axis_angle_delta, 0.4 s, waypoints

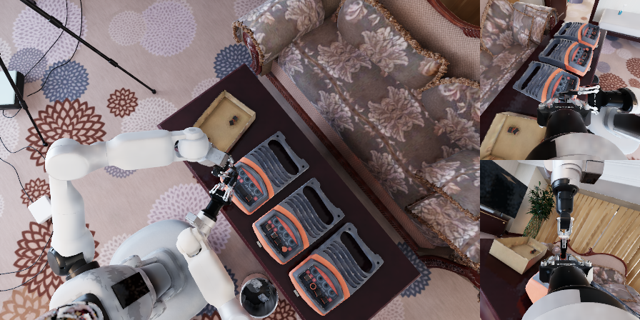R 594 154 164, 90 43 -8, 41 -78 47, 21. L 595 156 169, 25 -39 -88, -88 -48 -4, 19. Camera 500 -24 1447, 11 16 -98, 84 -55 0

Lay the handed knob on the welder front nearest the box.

right position: 0.3 -1.0 -0.9; rotation: 0.33 0.77 -0.54 2.0; gripper: 0.6
left position: -0.1 1.2 0.6; rotation: 0.83 -0.28 -0.48 0.3; gripper: 3.1
